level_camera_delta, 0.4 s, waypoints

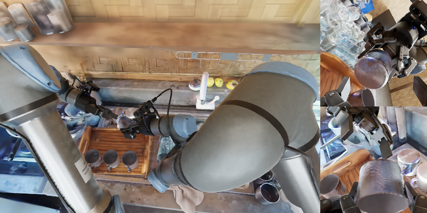R -175 709 405, -77 54 33, 52 25 81, 65. L -232 685 431, 88 20 -43, -7 -85 -53, 88. Camera 870, -4 82 58, 100 5 0

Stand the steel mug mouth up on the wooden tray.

R503512499473510474471 L472501495500500500499
